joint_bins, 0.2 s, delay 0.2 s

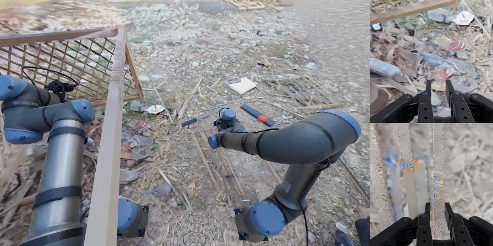R joints -64 -106 -123 -41 90 11, 486 -213 13, 1 0 -100, 25 -97 0, 24. L joints 109 -114 107 -111 -99 16, 372 532 416, 49 0 -87, 1 -100 1, 24. Camera -102 22 920, 65 3 -76, 3 -100 -1

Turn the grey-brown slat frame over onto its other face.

128 129 129 126 128 128 69 128 128 128 128 128 128 70
